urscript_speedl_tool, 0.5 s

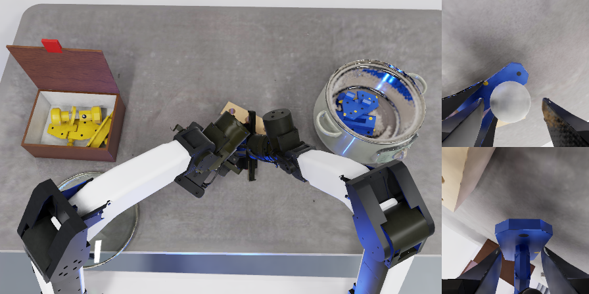R 23 833 383, -70 62 35, 0 50 -87, 36. L -20 772 350, 1 87 49, -80 -28 52, 54. Camera 882, 1 91 41, 100 -1 0

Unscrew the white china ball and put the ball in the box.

speedl(in_tool([0.000, 0.000, 0.000, 0.00, 0.00, 0.00]), a=5) # right
rq_move(255) # right
speedl(in_tool([0.000, 0.002, 0.021, -0.01, 0.00, -0.01]), a=5) # left
rq_move(215) # left
